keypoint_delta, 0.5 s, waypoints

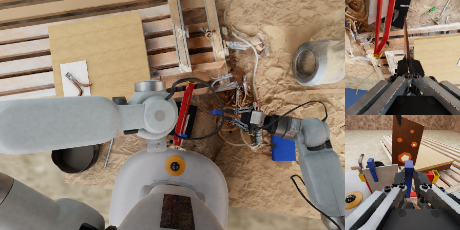R 163 723 68, -95 21 23, 24 -1 97, 14. L -36 666 92, 1 98 21, -100 2 -3, 4. Camera 1233, 0 100 8, 100 0 0

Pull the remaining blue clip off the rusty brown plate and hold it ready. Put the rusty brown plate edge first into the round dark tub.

R500500500503500514497500487 L351618475527505447513502465
